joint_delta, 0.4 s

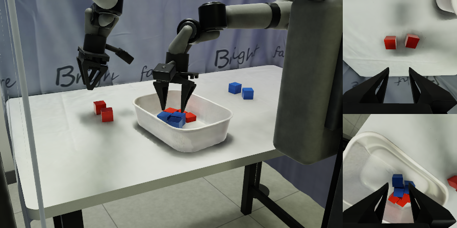R joints -40 15 -74 -110 -34 41 -79, 306 133 72, -15 18 -97, 77 64 0, 47. L joints -56 45 -63 -86 -27 27 -76, 510 281 102, 3 24 -97, -99 11 0, 47. Camera -378 548 390, 79 -47 -39, -51 -86 0

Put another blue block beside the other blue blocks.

R510500496511499489510501 L500500500500500500500501
